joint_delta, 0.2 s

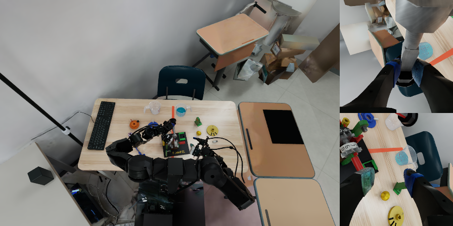R joints -46 48 5 127 -18 13 6, 223 -116 246, 72 58 -39, 64 -32 70, 37. L joints -43 -48 69 103 40 -19 -5, 328 6 234, 50 -72 -48, -22 43 -88, 14. Camera -172 31 1268, 50 0 -87, 3 -100 2

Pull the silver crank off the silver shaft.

R532523462492421477533501 L500500500500500500500486
